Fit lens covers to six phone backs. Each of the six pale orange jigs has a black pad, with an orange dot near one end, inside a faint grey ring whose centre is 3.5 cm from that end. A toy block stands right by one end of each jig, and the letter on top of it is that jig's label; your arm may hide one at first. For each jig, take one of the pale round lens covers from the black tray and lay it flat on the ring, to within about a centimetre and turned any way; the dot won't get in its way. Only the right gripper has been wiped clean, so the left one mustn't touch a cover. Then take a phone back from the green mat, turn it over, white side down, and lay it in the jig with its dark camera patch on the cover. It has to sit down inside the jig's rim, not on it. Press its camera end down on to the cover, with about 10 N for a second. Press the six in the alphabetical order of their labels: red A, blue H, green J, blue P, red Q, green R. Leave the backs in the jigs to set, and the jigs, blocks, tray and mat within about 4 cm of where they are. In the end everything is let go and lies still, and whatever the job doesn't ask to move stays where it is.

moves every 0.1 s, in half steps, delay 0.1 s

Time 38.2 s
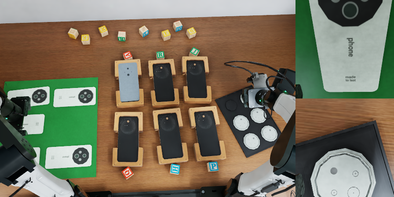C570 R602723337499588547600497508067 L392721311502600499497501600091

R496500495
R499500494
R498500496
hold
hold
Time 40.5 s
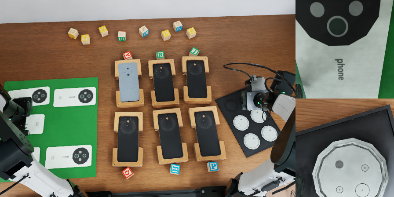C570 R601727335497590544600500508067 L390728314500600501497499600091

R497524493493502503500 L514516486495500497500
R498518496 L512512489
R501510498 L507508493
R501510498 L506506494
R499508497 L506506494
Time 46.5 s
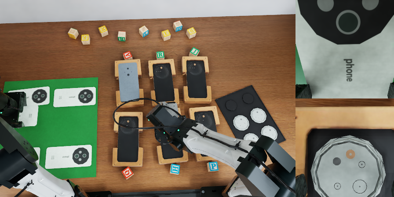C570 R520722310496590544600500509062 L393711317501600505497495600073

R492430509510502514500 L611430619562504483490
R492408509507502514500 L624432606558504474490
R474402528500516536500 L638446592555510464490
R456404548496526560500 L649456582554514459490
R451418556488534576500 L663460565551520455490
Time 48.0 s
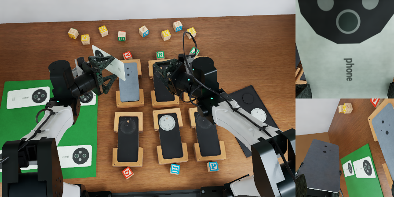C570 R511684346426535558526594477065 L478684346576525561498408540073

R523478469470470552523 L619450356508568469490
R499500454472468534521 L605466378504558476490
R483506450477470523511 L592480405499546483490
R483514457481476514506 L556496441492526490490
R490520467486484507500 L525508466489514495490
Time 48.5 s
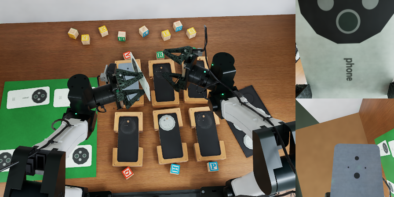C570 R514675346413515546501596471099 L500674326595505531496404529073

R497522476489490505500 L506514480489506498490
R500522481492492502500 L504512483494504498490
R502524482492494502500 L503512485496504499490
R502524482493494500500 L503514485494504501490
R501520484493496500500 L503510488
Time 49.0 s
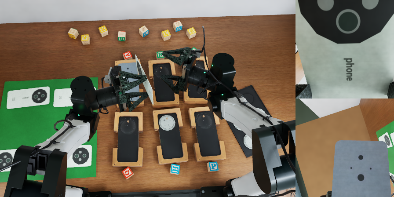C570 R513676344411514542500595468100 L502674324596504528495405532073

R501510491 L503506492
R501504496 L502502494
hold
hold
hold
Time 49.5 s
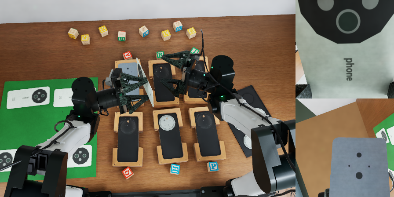C570 R513678342410515540500594466100 L502675323596505526496406534073

hold
hold
R477500485500490500500
R453500466499480502500
R436500455498474503500
R428502450498470503500
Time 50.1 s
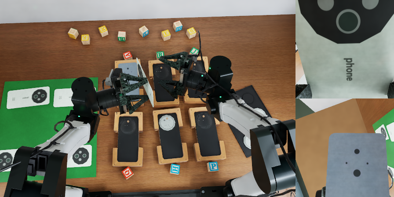C570 R509678339408515536502594465100 L502675323596505526496406534073

R441500459498476503500
R454494467501482503500
R472490484503490502500
R484490495503494502500
R493492500
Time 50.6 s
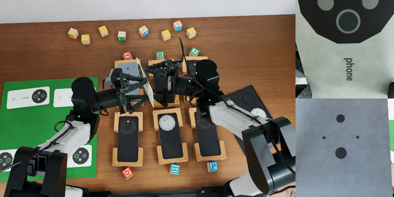C570 R500679332404514523505593464100 L502675323596505526496406534073

R493492500
R494492501
R494492501
R494492501
R494492501
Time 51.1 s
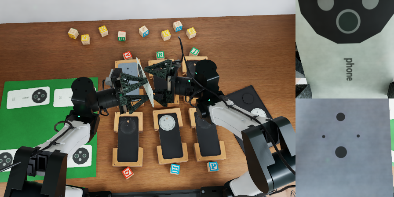C570 R500679332404514523505593464100 L502675323596505526496406534073

R496492502
R497492505
R498492506
R499494504
hold
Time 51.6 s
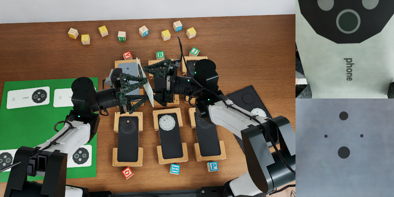C570 R499679332403514522505593465100 L502675323596505526496406534073

hold
hold
R500500500500502500463
R500500500500502500463
R500500500500502500483
R500502500498500499491
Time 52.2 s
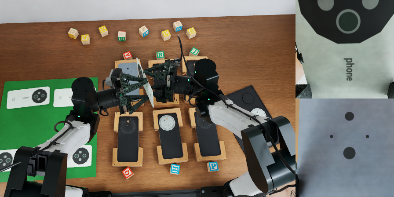C570 R499678332403513522505594465073 L502675323596506526496406534073

R500502500498500499491
R500502500500500500491
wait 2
L501500503501500498528
L501500503501500498528
L501502503498500499517
L500506500
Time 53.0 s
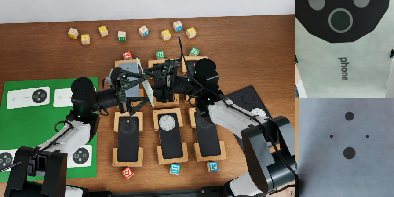C570 R499678332403513522505594465073 L502674323596504526496405532099

L500506500
L499506502
R519508515500512493490 L469506496496496502500
R536516529501522488490 L438506492496494502500
R519546508508530462490 L402514521496474509500
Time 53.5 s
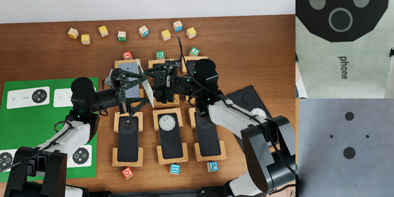C570 R499680332404515523506592462073 L501675323596506527496407535099

R498568482519534438490 L383516554500460514500
R498560456535526422490 L372528574502448523500
R509548446543516413490 L367530589502442530500
R541534453548510409490 L358526588505440537500
R557524454547502407490 L348524584505440544500
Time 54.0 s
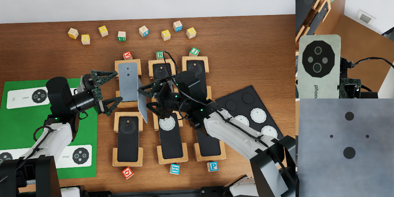C570 R498694322422553533540583460073 L477685332583522551492413549099

R571514458549494408490 L337534565498442547500
R576504464551488412490 L331536549491444549500
R583504473552482414490 L324528527485448552500
R589514475549476415490 L320518511478452555500
R596530475545474414490 L321506487474458557500
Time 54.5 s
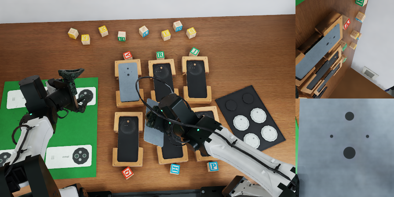C570 R509702306459583539584550481073 L447696338551550570492422562099

R606548470541470412490 L324496470471462558500
R590570476533474421490 L331496443466470554500
R567578486530478433490 L337494428463474552500
R535574502521488454490 L350498408458482549500
R520568506514494468490 L362502394453486546500
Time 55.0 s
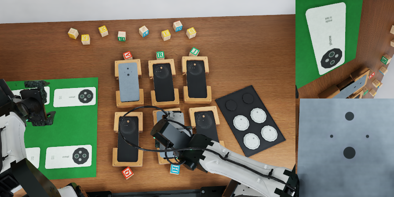C570 R520714299489586550599510505073 L417699325519580557492444582099

R518540509509500482490 L380516380447492537500
R522520503506500487490 L391528371444496530500
R523508501505500489490 L411540359442500522496
R522506500504500491490 L424544351438504517500
R520506499504500491490 L441556368446506512493
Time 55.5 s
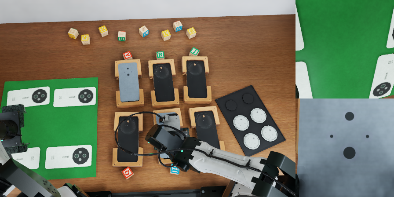C570 R520720300494585553600503507073 L399705298504597525490475596097

R520506499503500492490 L452572384452508507495
R514504500503500492490 L474586416465508503500
R509502501 L485592442476508501500
R504500501 L494560465484506499500
L498532474489504498500
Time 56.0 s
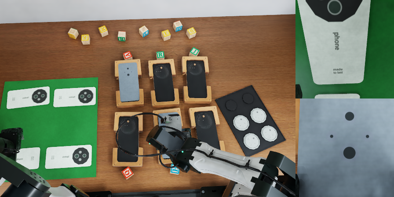C570 R522721300497584554600499507073 L393719282501600503492497600092

L495512482493502500500
L496510485493502500500
L496510485493500500500
L496510485494500498500
L499508487
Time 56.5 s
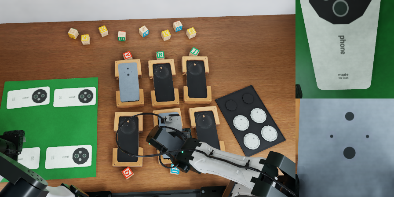C570 R522721300497584555600499507073 L393720281501600501494499600092

L498506492
L501502496
hold
hold
hold
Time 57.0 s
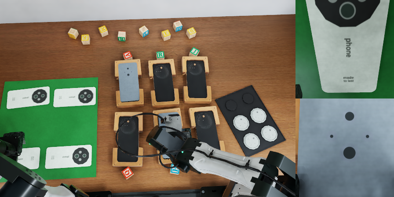C570 R522721300497584555600499507073 L392721280502600499494501600092

R500504500
R501508503500498500490
R501512503
R497512505502496501490
R497506505
R497502505
R499502504
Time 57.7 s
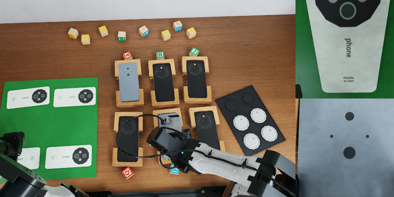C570 R523723300497584555600498508073 L392721280502600499494501600092

R499502504
R498502503
R498502503
R498500503
R499500504
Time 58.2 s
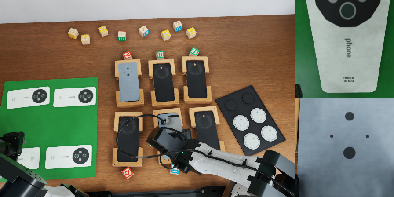C570 R522723300497584554600498509073 L392721280502600499494501600092

R499500504
R498500506
R499500504
R501500506
R501500506
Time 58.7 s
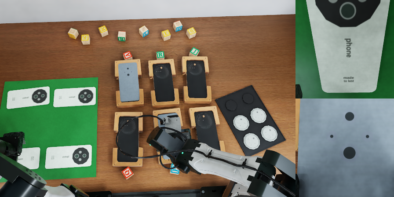C570 R522723300496584554599498510073 L392721280502600499494501600092

R501500506
R501500506
R501500506
R501498506
R501498506
R500498507502504501490
R500498507504504501490
R500498507
R500498507
R500498507
R500498507
R500498507
R501498506
R501498506
R501498506
R501498506
R501498506
R501498506
R501498506
R501498506
R499498504
R499498504
R501498506
R501498506
R499498504
R499498504504504501514
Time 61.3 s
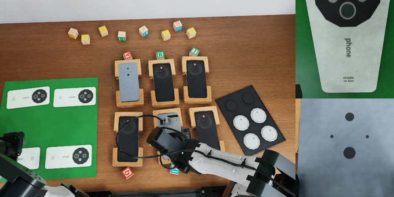C570 R522723300496583555599498511073 L392721280502600499494501600092

R499498504504504501507
hold
hold
hold
hold
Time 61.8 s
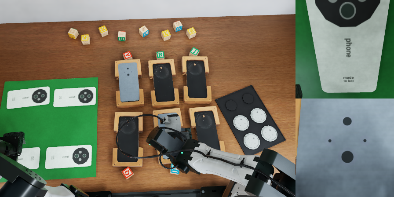C570 R522723301497582557600498509080 L392721280502600499494501600092

hold
R491498492499496502500
R484498485500490500500
R484498485500490500500
R491498489500494500500
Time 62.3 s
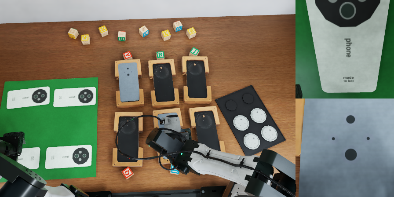C570 R522723301496582557600498509080 L392721280502600499494501600092

R496500495
R496500495
R496500495
R496500495
R498500496
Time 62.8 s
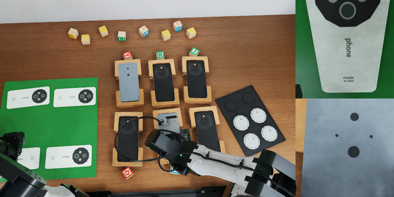C570 R521723300496582557599498511080 L392721280502600499494501600092

R497500498
R497500498
R497498498
R497498498
R497500498
R497498498
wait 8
R489474505505498511514
R481448511510498521514
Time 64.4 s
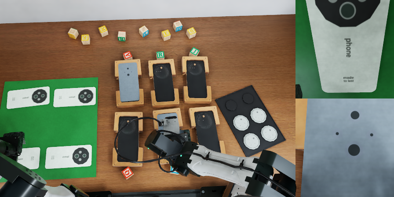C570 R520723300495582557599498512083 L392721280502600499494501600092

R485454512511500517508
R499478509507502504500
R506498521
R506500535
R506500545501504496481
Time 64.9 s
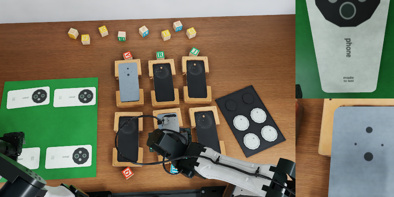C570 R517716300486579559599508513094 L392721280502600499494501600092

R506500549499504494481
R501496553497504493468
R501496556497502493477
R505500554496502492466
R508504549495502489476
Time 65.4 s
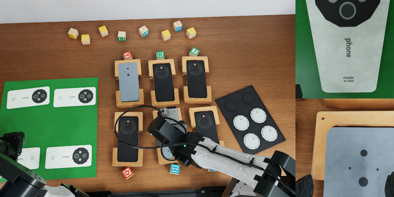C570 R518717307488582556599507511047 L392721280502600499494501600092

R506510538497502491476
R505512529500502493486
R506508523501502496493
R505502522
R505498522504504498500
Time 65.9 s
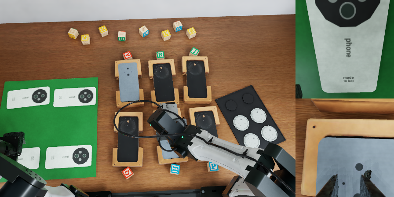C570 R519719310490584553599504512016 L392721280502600499494501600092

R503498521504504498500
R505498522505504496500
R505498522505504496500
R505506518503504495500
R507512512502504494500
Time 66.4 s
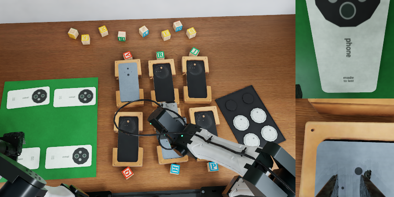C570 R519719311490584553599504512016 L392721280502600499494501600092

R509518504498502492500
R511520502498502492500
R515522496494502491500
R519528486492502490500
R523534479489500488500
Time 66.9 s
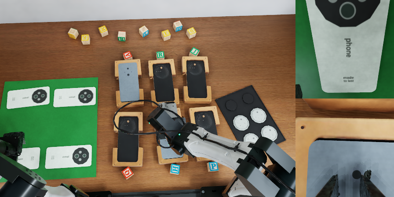C570 R519722311493586551599501512016 L392721280502600499494501600092

R530546469483500486500
R529544471483500486500
R528544473484500487500
R528542473484500487500
R529544471484500487500
R528542473484500487500
R528542473484500487500
R528542473486500488500
R528542473486500488500
R529544471484500487500
R529544471484500487500
R529544471484500487500
R529544471484500487500
R529544471484500487500
R529544471484500487500
R529544471484500487500
R529544471484500487500
R529544471484500487500
R529544471484500487500
R529544471484500487500
R529544471484500487500
R517522489494502491500
R506498506504502498500
R499474512508502506500
R495448516514502512500
R504422515514502512500
R516406513512502508500
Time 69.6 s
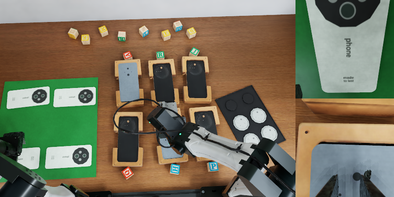C570 R519721312492585552599502511016 L392721280502600499494501600092

R568432514507504500509
R610460518507504497509
R648490512501502491512
R659518495496496485508
R653526491493492486511
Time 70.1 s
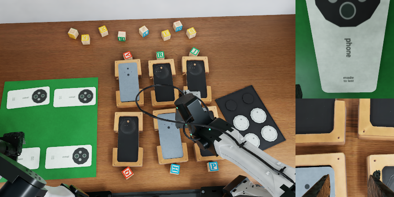C570 R539707318495580559600504502030 L392721280502600499494501600092

R646526489493488486508
R641524493493484488512
R636522494495482489508
R630522495497480491511
R626524497497478491508
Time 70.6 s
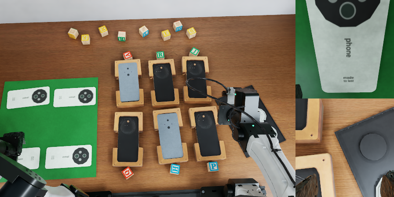C570 R576709320507581558600495494048 L392721280502600499494501600092

R625528499494478491512
R624518508497480493509
R609518517499480497509
R593530516497480501506
R543552504490482508500
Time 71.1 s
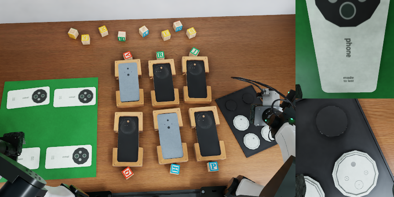C570 R606715319511584553599491495066 L392721280502600499494501600092

R507560497487484513500
R487538498492488512500
R491514503498492506500
R494498506503496502500
R496496507
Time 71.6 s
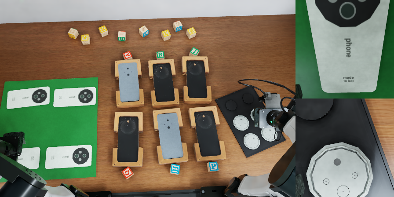C570 R610724318504589546600495501067 L392721280502600499494501600092

R494498506
R495498504
R495498504
R495498504
hold
hold
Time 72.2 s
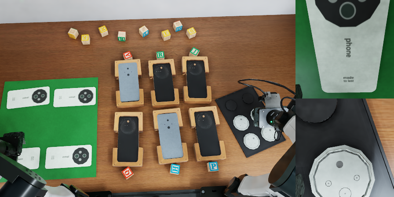C570 R609724319503588547600495502067 L392721280502600499494501600092

hold
hold
R498512496497500505500 L500518500
R496524492493500507500 L500536500
R492532490490500508500 L502548497
R493532486490500508500 L515552488496500495500
